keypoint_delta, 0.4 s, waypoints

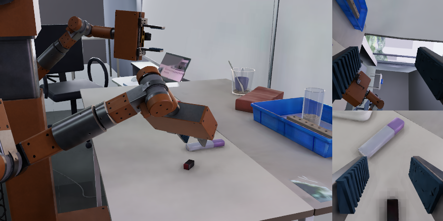R 73 338 814, 37 70 61, 86 -1 -51, 43. L -23 109 1094, 88 6 -47, 8 -100 3, 61. Camera 401, 0 30 95, 100 0 0

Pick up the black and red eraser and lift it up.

R490520462505500497496501501 L500502499500505499501496500
